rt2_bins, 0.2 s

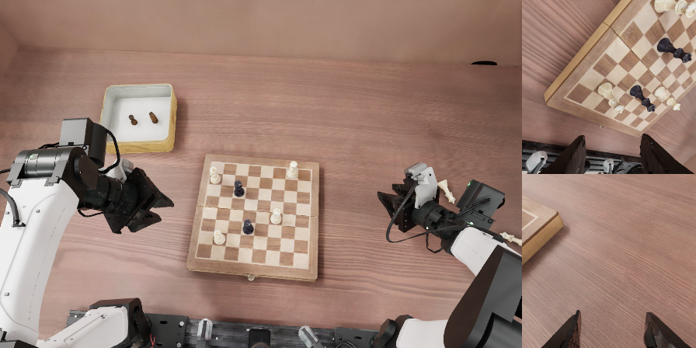R 323 -269 68, 66 52 -55, 55 -83 -12, 35. L 213 199 171, 13 -46 -88, 66 -62 43, 36. Camera 2 -6 809, 42 3 -90, 7 -100 0

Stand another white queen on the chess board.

0 123 91 123 126 132 117 160 128 128 128 128 128 128 161
